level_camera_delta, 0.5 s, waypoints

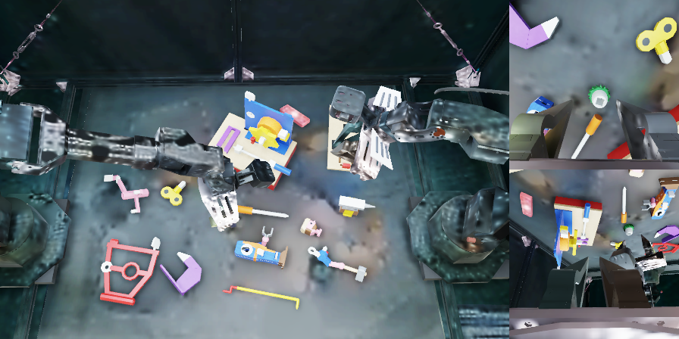R 158 731 416, -59 78 21, -31 2 -95, 13. L -71 900 363, -1 100 0, -33 0 95, 53. Camera 961, 1 89 45, 100 -1 0

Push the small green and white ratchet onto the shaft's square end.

R500500500500500500499 L502493507501498498501
